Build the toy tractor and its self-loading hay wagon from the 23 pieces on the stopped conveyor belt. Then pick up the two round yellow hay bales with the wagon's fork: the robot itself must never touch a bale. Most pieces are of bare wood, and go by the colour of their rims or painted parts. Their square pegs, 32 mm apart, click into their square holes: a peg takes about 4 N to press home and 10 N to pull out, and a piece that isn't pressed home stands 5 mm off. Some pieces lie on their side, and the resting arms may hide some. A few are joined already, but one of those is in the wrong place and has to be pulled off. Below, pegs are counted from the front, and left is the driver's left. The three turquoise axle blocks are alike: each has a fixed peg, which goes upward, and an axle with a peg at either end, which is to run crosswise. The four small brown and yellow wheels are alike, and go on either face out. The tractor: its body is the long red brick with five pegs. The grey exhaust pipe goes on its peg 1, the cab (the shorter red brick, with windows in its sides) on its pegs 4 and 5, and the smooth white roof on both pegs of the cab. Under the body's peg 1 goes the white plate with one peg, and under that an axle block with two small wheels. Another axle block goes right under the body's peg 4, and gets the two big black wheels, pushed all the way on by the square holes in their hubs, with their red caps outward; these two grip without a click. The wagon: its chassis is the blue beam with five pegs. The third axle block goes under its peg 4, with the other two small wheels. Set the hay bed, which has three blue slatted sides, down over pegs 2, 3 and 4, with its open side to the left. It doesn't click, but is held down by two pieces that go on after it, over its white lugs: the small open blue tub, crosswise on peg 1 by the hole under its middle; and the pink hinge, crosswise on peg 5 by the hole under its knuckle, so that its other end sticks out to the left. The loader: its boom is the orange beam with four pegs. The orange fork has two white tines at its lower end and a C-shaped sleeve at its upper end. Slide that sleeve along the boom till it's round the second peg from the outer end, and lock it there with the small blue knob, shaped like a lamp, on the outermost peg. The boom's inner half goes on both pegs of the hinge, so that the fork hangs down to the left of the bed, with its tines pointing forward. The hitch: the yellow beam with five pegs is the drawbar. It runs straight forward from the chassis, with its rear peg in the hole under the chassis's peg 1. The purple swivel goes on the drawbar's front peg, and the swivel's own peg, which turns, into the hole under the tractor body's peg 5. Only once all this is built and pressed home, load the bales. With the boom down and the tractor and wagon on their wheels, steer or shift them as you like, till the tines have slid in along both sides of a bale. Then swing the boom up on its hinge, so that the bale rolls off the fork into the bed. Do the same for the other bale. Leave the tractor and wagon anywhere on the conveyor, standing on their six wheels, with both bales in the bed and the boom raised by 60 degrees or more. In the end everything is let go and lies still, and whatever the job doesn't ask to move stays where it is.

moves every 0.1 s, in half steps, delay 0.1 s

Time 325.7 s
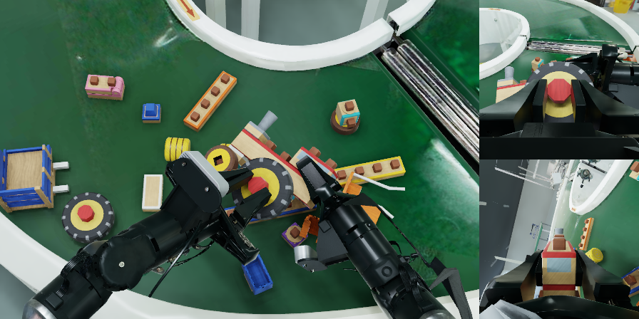C563 R527709354450511586535594508031 L511690337573536558436504577024

hold
hold
hold
hold
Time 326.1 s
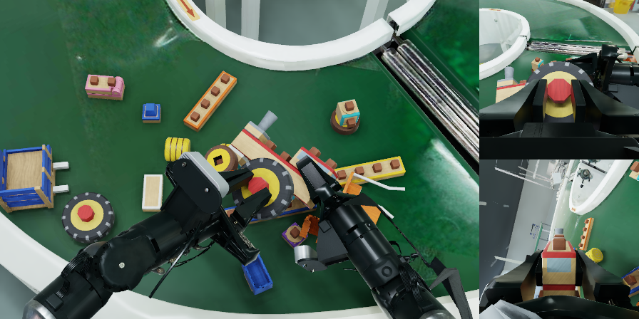C563 R527709354450511586535594508031 L511690337573536558436504577024

L504510497498502500490
L507520493496504501490
R500500500 L510522490498506500490
L514522489498508500490
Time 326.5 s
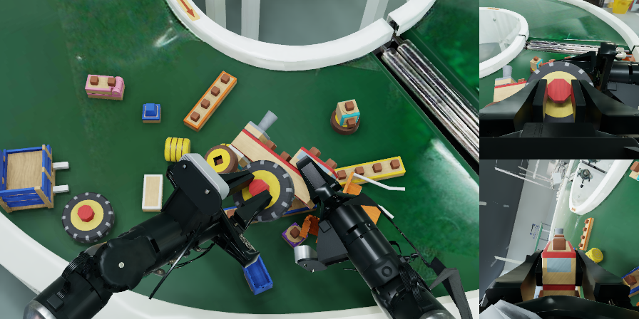C563 R527709354450511586535594508031 L511691336573536557437505578024

L514520489498508498490
R502498500 L516520490498508498490
L516520489496508499490
L518518488496510499490
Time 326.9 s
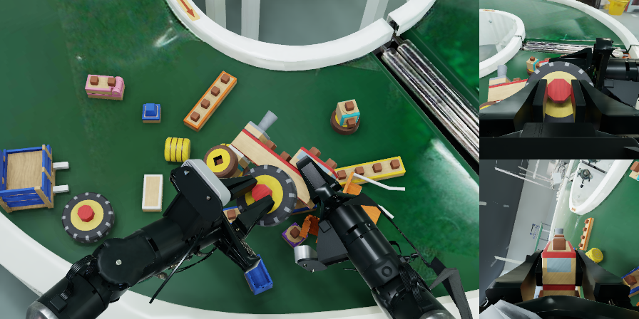C563 R527709354450511586535594508031 L512692335575535557439504579024

L508512500498504498490
L500508512500498500490
L500506510
L504508501
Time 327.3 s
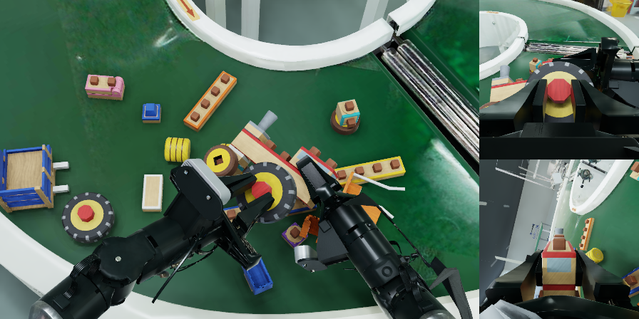C563 R527709354450511586534594508031 L512693337573534559437503577024

L509508494496506501490
L511508492496508499490
L512508489496508499490
L512508489496508501490
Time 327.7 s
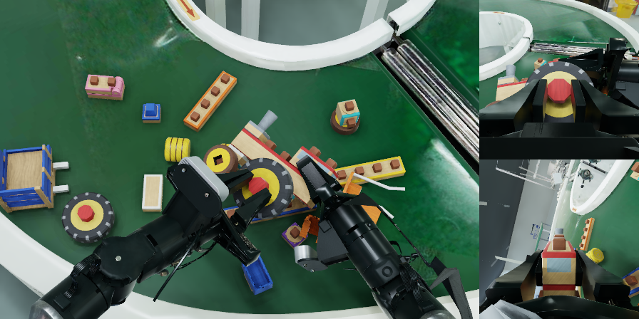C563 R527709354450511586534594508031 L511693338572533561435503576024

L512506489496508501490
L510504490498506498490
L509500492
L504498497
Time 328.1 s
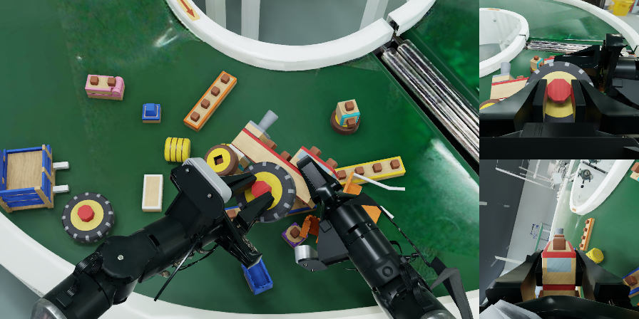C563 R527709354450511586534594508031 L512694337574534558437504577024

hold
hold
hold
hold
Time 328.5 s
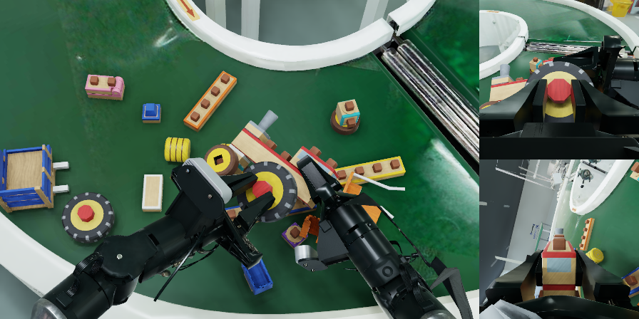C563 R527709354450511586534594508031 L513693337574534558437504578024

L502506500498502500490
R498500500 L504508499
R498498500 L506512499
R498496500 L506514501
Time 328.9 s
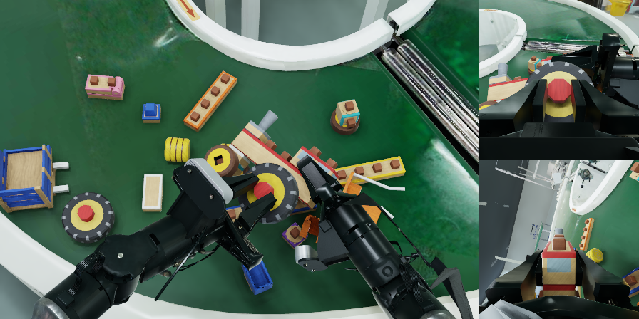C563 R527709354450511586535594508031 L513694337574534557438505578024

R498496498502498502490 L503512505
R495496497 L500506508
R495494497 L499504506
R493494497 L500504502
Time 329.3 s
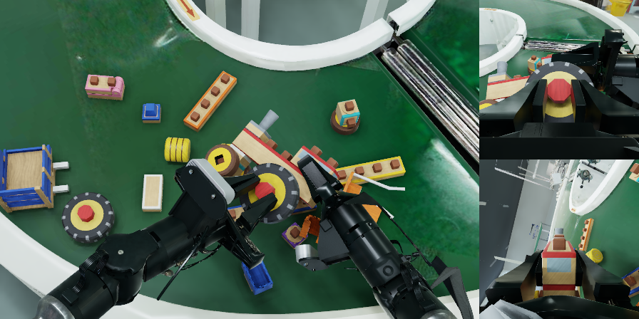C563 R528709354451511586535593508031 L514696337574534557438504578024

R491494496 L498504511
R489494494 L496504519
R489492494 L496504519
R489492494 L499502513
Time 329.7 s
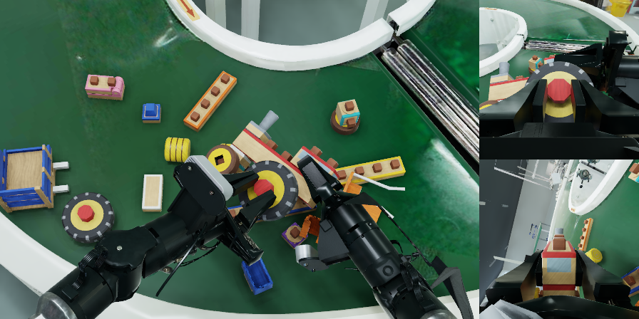C563 R528709354451512586535593507031 L513696339574534557437505578024

R482492491504494501490 L505500505
R473492487504492501490 L511496504
R473492487504492501490 L511496502
R477490488504494501490 L505496505
